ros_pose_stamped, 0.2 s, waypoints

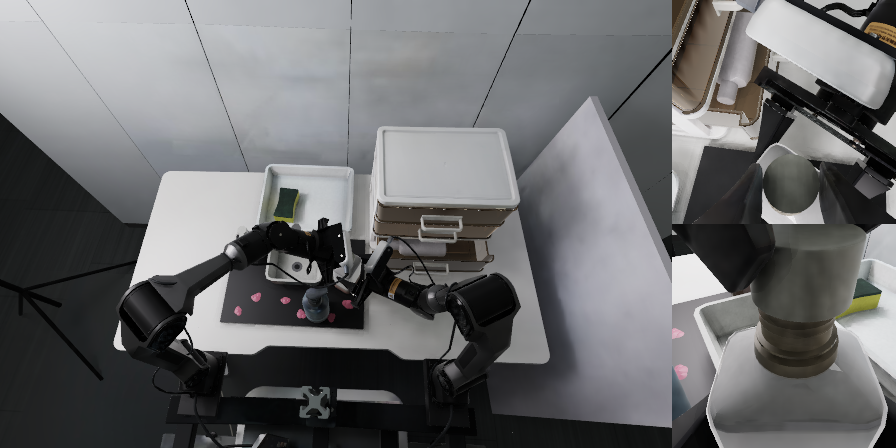R 252 -51 131, 47 82 -34, 87 -49 2, 67. L 252 -50 215, 10 -70 -71, -99 -14 -1, 31. Camera -86 -45 1047, 46 3 -89, 4 -100 -1
right_pose: {position: {x: 0.2525, y: -0.0509, z: 0.1310}, orientation: {x: -0.704, y: -0.417, z: -0.499, w: 0.285}}
right_gripper: {position: 0.0671}
left_pose: {position: {x: 0.2520, y: -0.0502, z: 0.2150}, orientation: {x: 0.697, y: -0.606, z: 0.291, w: 0.249}}
left_gripper: {position: 0.0307}

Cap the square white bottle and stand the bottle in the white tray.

right_pose: {position: {x: 0.2519, y: -0.0514, z: 0.1290}, orientation: {x: -0.707, y: -0.417, z: -0.495, w: 0.284}}
right_gripper: {position: 0.0571}
left_pose: {position: {x: 0.2510, y: -0.0472, z: 0.1971}, orientation: {x: 0.704, y: -0.603, z: 0.283, w: 0.247}}
left_gripper: {position: 0.0205}
